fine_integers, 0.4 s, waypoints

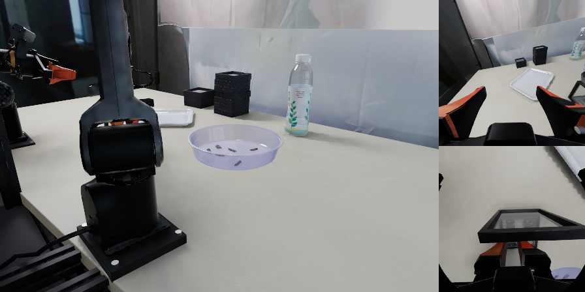R 192 31 36, 2 4 -100, 100 -6 1, 21. L 170 294 177, 98 3 -21, -1 -98 -17, 100. Camera -194 -637 289, 69 63 -36, 67 -74 0
19192,3071,3570,-22713,-21395,-627,2139,17006,29374,17655,-23386,1740,-18855,9975

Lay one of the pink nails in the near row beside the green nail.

18924,2563,2413,-22795,-21470,-171,1764,17010,29362,17663,-23388,1740,-18863,9980
